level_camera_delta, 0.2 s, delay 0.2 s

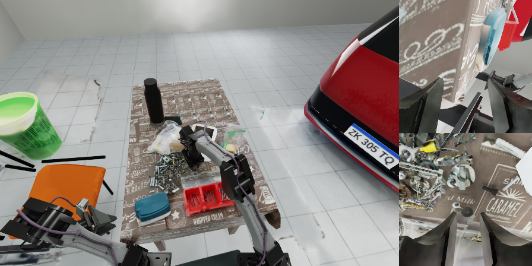R 2 843 511, -10 98 19, 88 0 47, 27. L -340 849 240, 71 41 58, 31 -91 26, 54. Camera 867, 3 75 66, 100 -3 0

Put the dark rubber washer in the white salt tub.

R502510498498500499501 L500500500500500500501
